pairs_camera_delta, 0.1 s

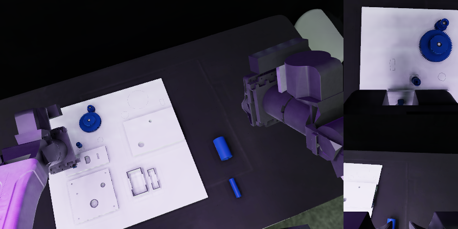R 168 -20 594, -31 -36 88, 92 -36 17, 28. L -264 129 746, -8 3 100, 94 -33 8, 7. Camera 761, -1 -42 -91

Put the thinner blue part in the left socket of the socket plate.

R: rotation rx=+0.1 ry=+0.0 rz=-0.1 | L: position x=-1 y=+2 z=+0 rotation rx=-0.2 ry=-0.4 rz=+0.2 grip=+14
